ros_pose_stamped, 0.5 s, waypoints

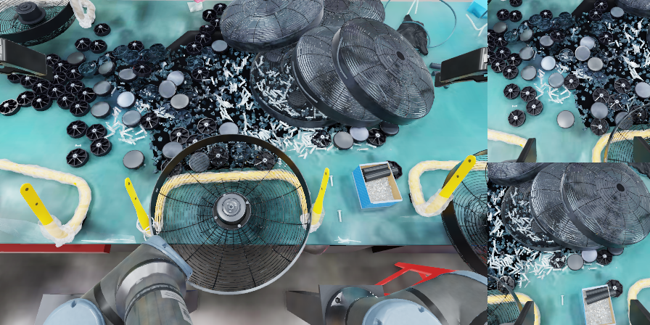R 370 -350 513, 50 -1 -87, -3 -100 0, 87. L 378 339 517, 49 0 -87, -2 -100 -1, 88. Camera 86 -5 819, 42 0 -91, 0 -100 0
right_pose: {position: {x: 0.3702, y: -0.3499, z: 0.5134}, orientation: {x: 0.966, y: -0.014, z: 0.257, w: 0.002}}
right_gripper: {position: 0.0869}
left_pose: {position: {x: 0.3785, y: 0.3388, z: 0.5166}, orientation: {x: -0.968, y: 0.009, z: -0.251, w: 0.001}}
left_gripper: {position: 0.0876}

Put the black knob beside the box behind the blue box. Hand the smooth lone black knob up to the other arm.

right_pose: {position: {x: 0.3970, y: -0.3800, z: 0.4441}, orientation: {x: 0.970, y: -0.076, z: 0.233, w: 0.002}}
right_gripper: {position: 0.0876}
left_pose: {position: {x: 0.4095, y: 0.3419, z: 0.4449}, orientation: {x: -0.976, y: 0.041, z: -0.213, w: 0.002}}
